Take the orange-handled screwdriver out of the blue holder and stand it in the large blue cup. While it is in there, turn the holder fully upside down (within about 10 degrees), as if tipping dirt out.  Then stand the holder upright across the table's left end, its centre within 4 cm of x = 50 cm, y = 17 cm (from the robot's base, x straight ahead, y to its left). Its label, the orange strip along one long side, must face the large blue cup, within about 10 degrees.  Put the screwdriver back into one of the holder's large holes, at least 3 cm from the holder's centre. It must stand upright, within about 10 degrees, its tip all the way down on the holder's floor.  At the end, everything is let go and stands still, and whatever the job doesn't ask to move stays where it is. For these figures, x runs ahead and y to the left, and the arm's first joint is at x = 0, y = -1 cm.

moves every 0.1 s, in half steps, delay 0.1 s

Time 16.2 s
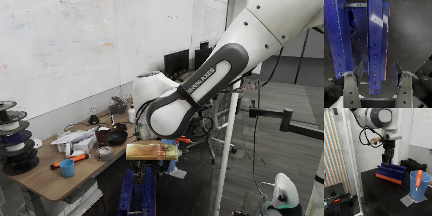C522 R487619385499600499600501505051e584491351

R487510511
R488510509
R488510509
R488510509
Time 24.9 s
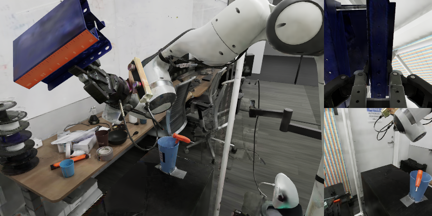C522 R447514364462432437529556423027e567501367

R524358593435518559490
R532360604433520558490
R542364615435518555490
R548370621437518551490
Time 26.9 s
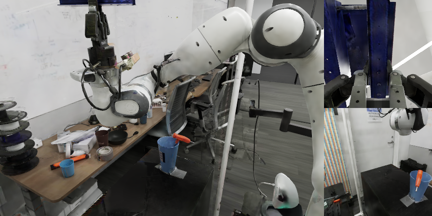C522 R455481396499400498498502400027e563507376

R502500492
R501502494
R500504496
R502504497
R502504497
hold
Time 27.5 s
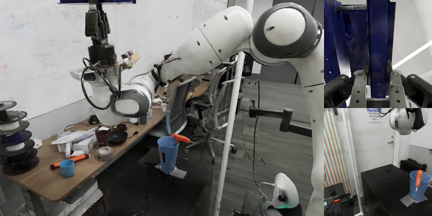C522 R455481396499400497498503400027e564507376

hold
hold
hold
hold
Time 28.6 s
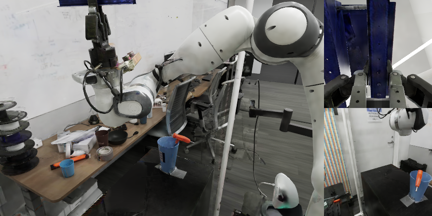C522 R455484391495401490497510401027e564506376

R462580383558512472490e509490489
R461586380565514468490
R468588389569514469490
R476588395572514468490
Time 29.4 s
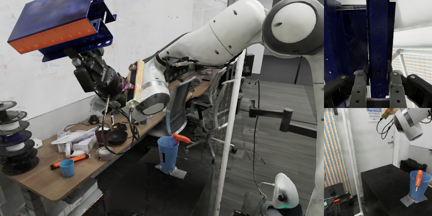C522 R448512362464436433499572431027e570501370

R508586442573508473490
R512588452572508475490
R518588462572506475490
R520588470571504477490
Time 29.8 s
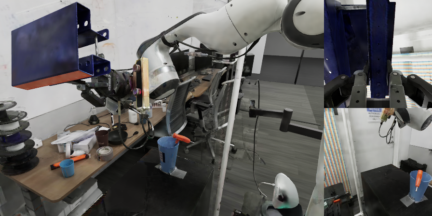C522 R449526355454472416509593464027e577496364

R523588476571502477490
R525588485571500477490
R527590490570500479490
R530590497569498478490
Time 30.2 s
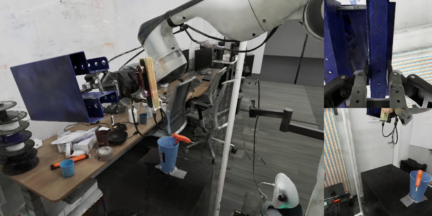C522 R454541354453513413521598503027e583492357

R531592502568498475490
R531592507568496475490
R532592509569496473490
R531592511567494472490
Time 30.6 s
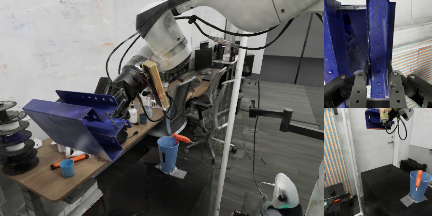C522 R460556356459550424532586540027e588490351

R530596513567494472490
R530598515567494472490
R528602519567492472490
R528602519567492472490
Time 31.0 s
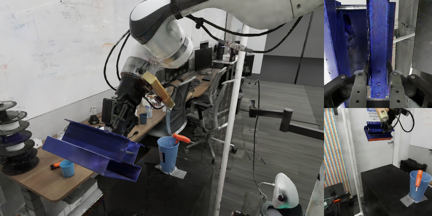C522 R467572361472580447540560570027e590490346

R525606521567490472490
R525608521568490470490
R524626523564490470490
R520644526560490473490
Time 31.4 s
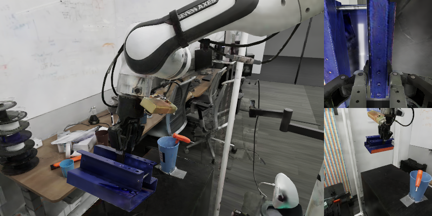C522 R474588366490597479542523588027e589490345

R512662523542492480490
R505674519526494487490
R496660511510496494490
R490640506
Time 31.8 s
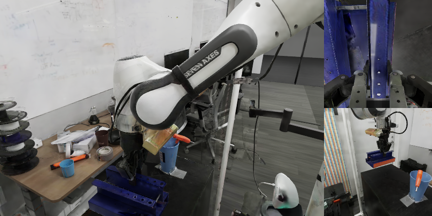C522 R479612371501600499540500591027e583491348

R482604499
R479578497
R477552496
R476538493
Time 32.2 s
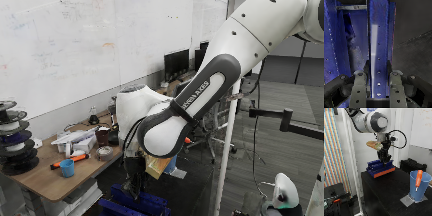C522 R480626371501600499540500592027e576494354

R479526492
R479522492
R480516491
R480512491
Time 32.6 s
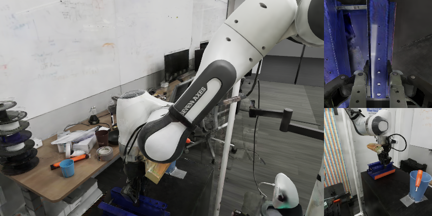C522 R480628372501600499540501592027e575495356

R480510491
R480510491
R480510491
R480510491
R483508490
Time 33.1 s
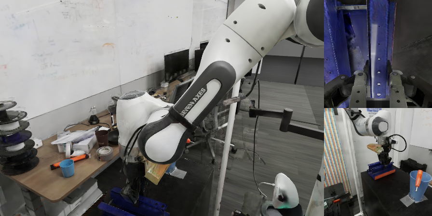C522 R479629371501600499540500592027e574495356

R486506492
R489504496
R492504498
R496504500
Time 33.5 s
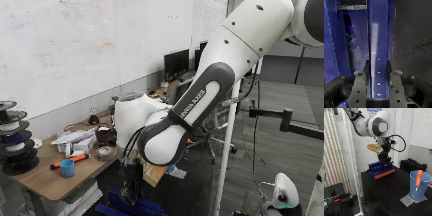C522 R477629370500600499540501592027e573495357

R500504500
R502504501
R503504499
R503504499
R503504499500500500524
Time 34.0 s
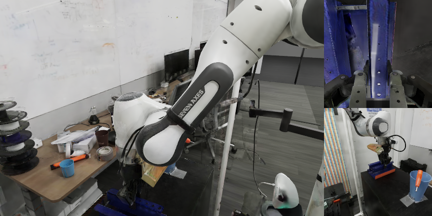C522 R477629370500600499540501592027e573496357

R503504499500500500524
R503504499500500500524
R504504500500500500516
R503500502500500500506
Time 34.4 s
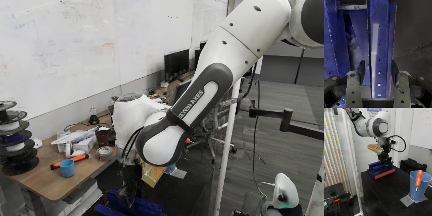C522 R477630370500600499540501592051e573496357

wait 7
R503472499
R503446499
R503398499501496503500
R507360495500490504500
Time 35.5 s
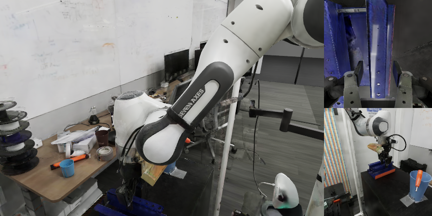C522 R476626371498600500540501592050e576494354

R518330501501484510500
R528318507503478515500
R554332534503474518500
R577354562504472521500
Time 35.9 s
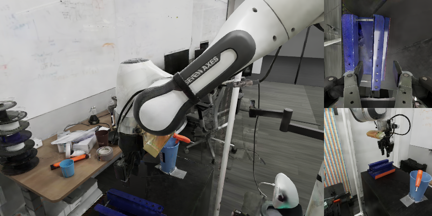C522 R475600373489599501532503595050e588490344

R607404595504472521500
R623444614503472518500
R633482622502474517500
R627502623502476517500
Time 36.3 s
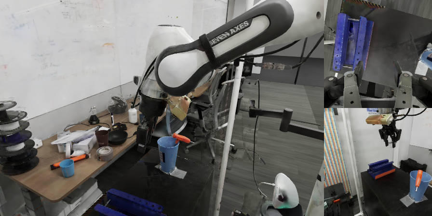C522 R488586391478598502519503598050e603489336

R621512622502476520500
R612514621504476521500e548502505
R609514622504476521500e542502515
R605510622503476523500
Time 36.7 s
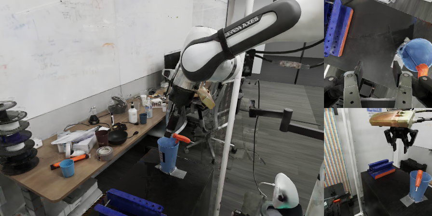C522 R507587413470595501508502600050e610489335

R589520613503476523500
R576528607503476523500
R537550575502482517500
R505568551502486513500
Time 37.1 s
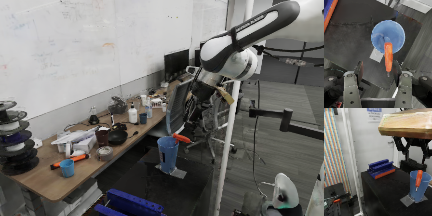C522 R522590430460592498499501600050e612489340

R477566524501490505500
R467558509501492503500
R471540502
R477526503
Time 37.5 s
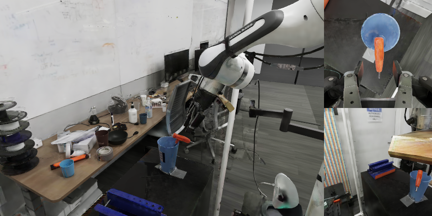C522 R521598433459591497495501600050e609489345

R485512505
R487506506
R490504506
R490502506
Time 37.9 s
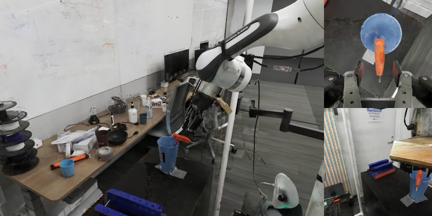C522 R520599433459591497495501600050e607489347

R490504506
R490504506
R491504504
R493502505
R495502504
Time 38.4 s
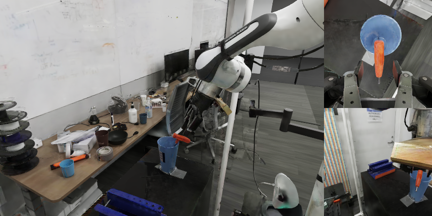C522 R519600433458591497494501600050e607489347

R496500502
hold
hold
hold
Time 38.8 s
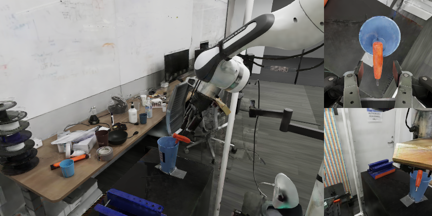C522 R519600434458591497494501600050e605489348

hold
R494514499502498501500
R488530497503496502500
R483540497504494500500
R486546496503494499500
R491540495503494499500
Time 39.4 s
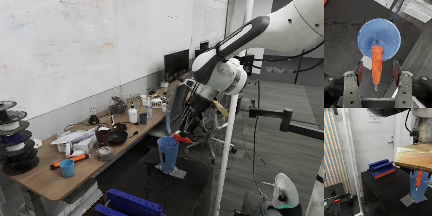C522 R516603434457590497492499600050e603489350

R493530496
R498520496
R499514497
R499508497
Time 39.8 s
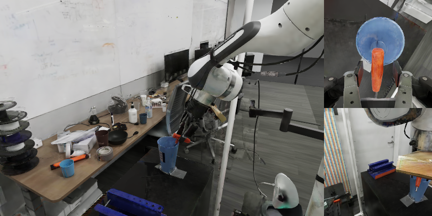C522 R515607433457590497490498600050e601489352

R502504497
R502502497
R502502497
R502502497500498500460
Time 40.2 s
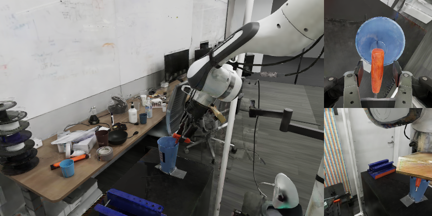C522 R515608434457590497490498599050e600489352

R502502497500498500460
R502502497500500500460
R502502497500500500463
R502502497500500500473
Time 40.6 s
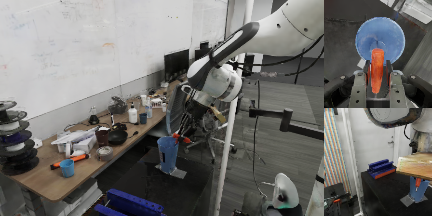C522 R515608434457590497490498599020e600489352

R502502497500500500481
R502502497500500500481
R502502497500500500481
R502502497
R502502497
R502502497
R502502497
R502502497
R502502497
R502502497
R504502498
R504502498
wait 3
R499478497500498493490
R495454497501498487490
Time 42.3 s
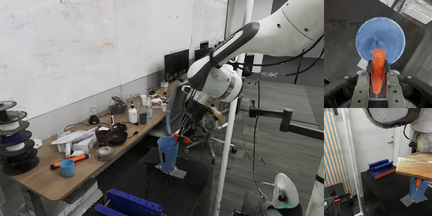C522 R515608433457590498490497599020e601489352

R488410497501498475490
R481368501501500466490
R474328508502502462490
R472308516504504458490
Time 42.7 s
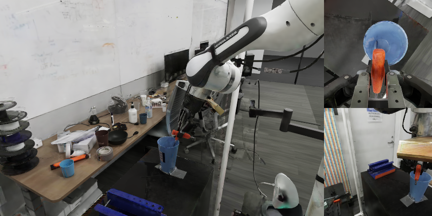C522 R513596430470595497485499599020e603489349

R474306517504504454490
R477310516506506450490
R477344489506506457490
R474376462505508464490
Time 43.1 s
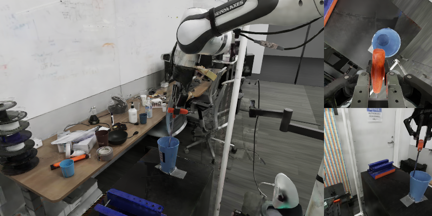C522 R509570427489599498483500598019e603488346

R478424450504508474490
R484454449504508481490
R492472465504510489490
R501476478505510491490
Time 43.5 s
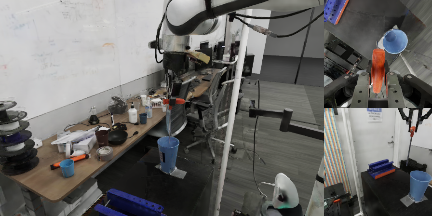C522 R505564417497600498482502598019e602488345

R508476491506510494490
R510474494506508494490
R513476498506508494490
R512476500506508494490
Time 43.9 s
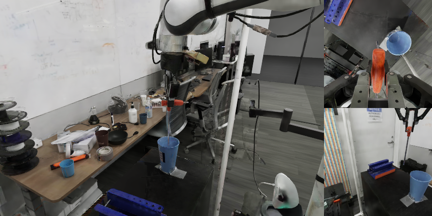C522 R504563415498600497483502598019e602488345

R512478503506508494490
R511478504506508494490
R511478504506508494490
R511476504506508494490
R509478505505506496490
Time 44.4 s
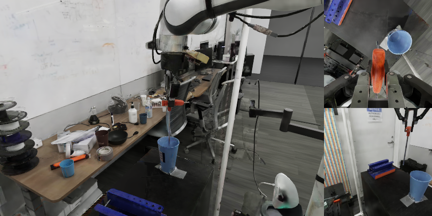C522 R505563415499600498484501599019e602488344

R504482505504504498490
R500488507
R498494508
R498500508
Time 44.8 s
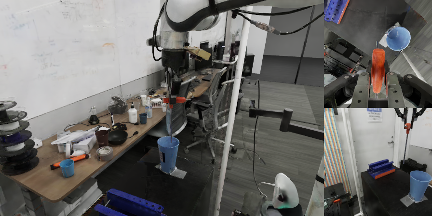C522 R506560415500600500486500599019e603488343

R499502506
R497504505
R496504502
R495504501
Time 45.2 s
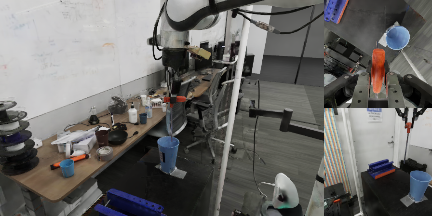C522 R506560415500600500487500599019e603488343

R495502501
hold
hold
hold
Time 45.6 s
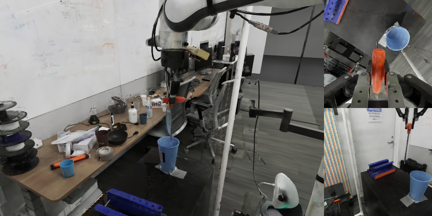C522 R506561416500600500486500599019e602488344

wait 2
R498502476500510500490
R493504452500518500490
R487510411502536501490
R484514377502548501490
